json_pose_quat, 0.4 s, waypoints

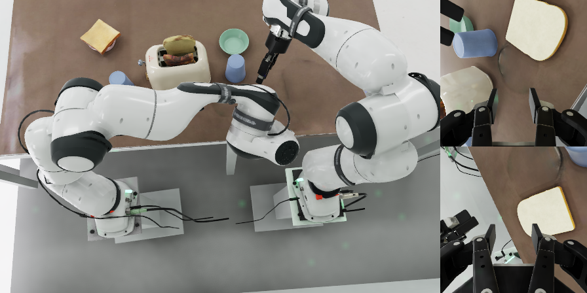R 336 -195 159, -49 34 -80, 67 -43 -60, 50. L 221 -139 141, 64 16 -75, -73 -20 -66, 42. Camera -178 -26 1145, 27 -1 -96, -7 -100 -1
{"right": {"position": [0.336, -0.195, 0.159], "rotation": [0.281, -0.835, -0.452, 0.142], "gripper": 0.050}, "left": {"position": [0.221, -0.139, 0.141], "rotation": [0.275, -0.745, 0.568, -0.217], "gripper": 0.042}}

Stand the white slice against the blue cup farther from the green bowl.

{"right": {"position": [0.320, -0.227, 0.133], "rotation": [0.177, -0.818, -0.536, 0.113]}, "left": {"position": [0.174, -0.119, 0.106], "rotation": [0.364, -0.702, 0.544, -0.280]}}
